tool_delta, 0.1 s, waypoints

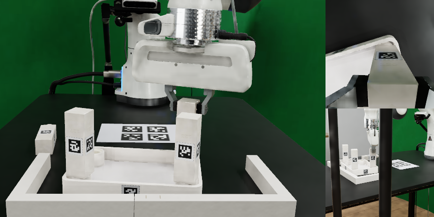R 50 153 643, 0 100 1, 93 0 -36, 32. Camera 276, 1 24 97, 100 -3 0

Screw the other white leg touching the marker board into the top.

R499500501500500564501
